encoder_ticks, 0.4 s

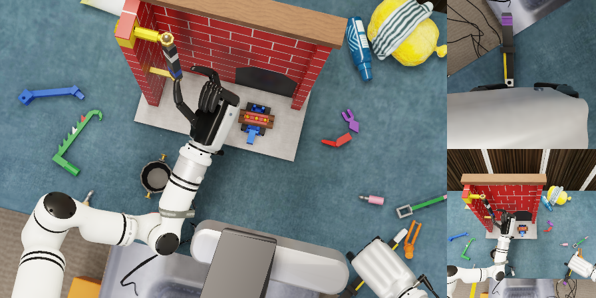R joints 28 -60 -19 -86 -115 72 -12, 235 -311 86, -3 3 -100, 54 84 1, 36, tips -13 71 129, -12 129 135, -17 90 80, -35 89 75, -54 94 72. L joints -58 -114 -26 -79 61 86 -177, 495 119 320, 58 77 26, 80 -60 1, 28, tips 21 70 129, 23 121 135, 24 86 78, 40 87 71, 58 93 65. Camera 195 -17 1360, 17 4 -98, 21 -98 0
2363,1364,1831,1069,736,2862,1906,36,-13,71,129,-12,129,135,-17,90,80,-35,89,75,-54,94,72,1393,752,1757,1149,2746,3021,36,28,21,70,129,23,121,135,24,86,78,40,87,71,58,93,65

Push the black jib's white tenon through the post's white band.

2311,1263,1823,1236,719,2915,1935,44,-13,72,129,-12,129,135,-17,90,80,-35,89,75,-54,94,72,1381,756,1767,1150,2731,3033,30,34,21,71,129,23,120,135,24,86,78,40,87,71,58,93,65
